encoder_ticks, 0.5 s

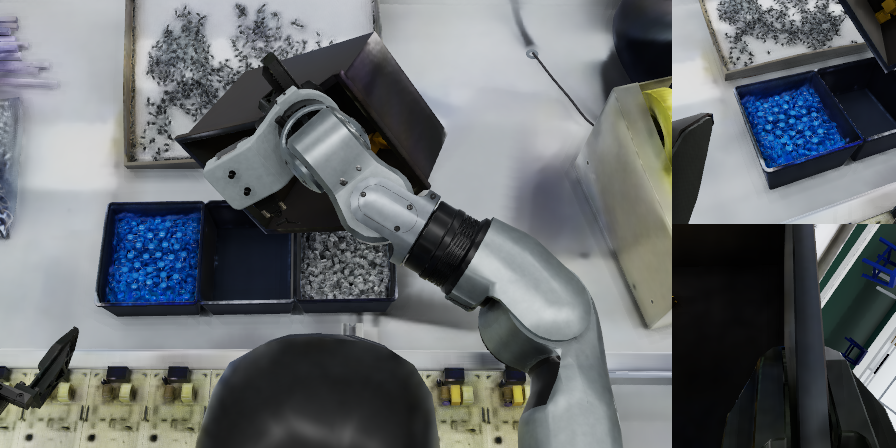R joints -103 -20 59 26 -30 18 59, 424 80 284, 69 35 -64, 38 57 73, 8. L joints -7 24 65 -37 -4 58 -81, 221 292 218, 91 -32 -28, -32 -95 5, 82. Camera 0 -2 882, 45 3 -89, 5 -100 -1
873,1826,2723,2344,1710,2255,2720,8,1971,2321,2792,1630,2006,2707,1124,82

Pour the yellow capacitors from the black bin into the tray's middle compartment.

858,1825,2711,2356,1707,2247,2712,0,1971,2321,2792,1630,2006,2707,1124,82
